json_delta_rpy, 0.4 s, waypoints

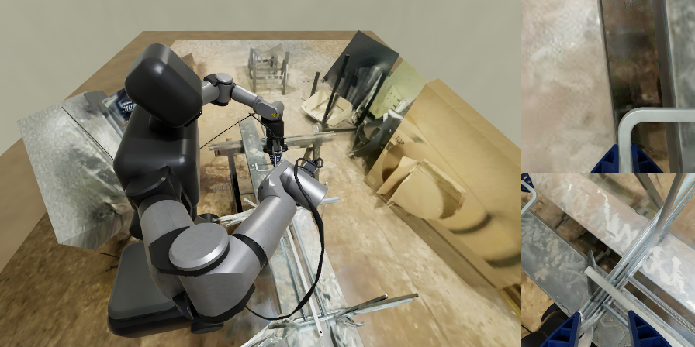R 372 -125 214, 22 53 -82, 64 -71 -29, 31. L 410 208 15, -3 -34 -94, -100 8 0, 8. Camera 181 -560 831, 13 65 -74, 98 -19 0

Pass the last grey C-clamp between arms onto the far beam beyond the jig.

{"right": {"position": {"x": -0.2, "y": 0.0, "z": 0.1}, "rotation": {"roll": -0.1, "pitch": 0.1, "yaw": 0.0}, "grip": 0.32}, "left": {"position": {"x": 0.5, "y": 0.4, "z": 24.9}, "grip": 0.00}}
